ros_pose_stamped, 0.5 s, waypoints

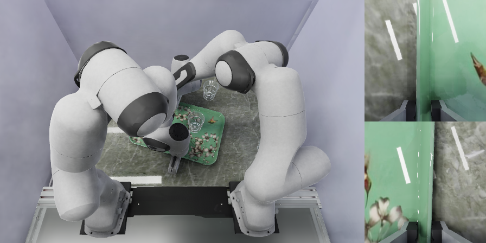R 500 14 20, -17 6 -98, 95 -25 -18, 14. L 187 9 19, 8 0 -100, 96 -28 7, 16. Camera -174 12 935, 51 -2 -86, -1 -100 2
right_pose: {position: {x: 0.5000, y: 0.0141, z: 0.0204}, orientation: {x: -0.789, y: -0.608, z: 0.048, w: 0.075}}
right_gripper: {position: 0.0141}
left_pose: {position: {x: 0.1868, y: 0.0089, z: 0.0191}, orientation: {x: 0.800, y: 0.599, z: 0.031, w: 0.023}}
left_gripper: {position: 0.0160}

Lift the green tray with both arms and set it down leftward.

right_pose: {position: {x: 0.5007, y: 0.0148, z: 0.0182}, orientation: {x: -0.791, y: -0.606, z: 0.050, w: 0.062}}
right_gripper: {position: 0.0288}
left_pose: {position: {x: 0.1895, y: 0.0084, z: 0.0191}, orientation: {x: 0.795, y: 0.605, z: 0.028, w: 0.034}}
left_gripper: {position: 0.0382}
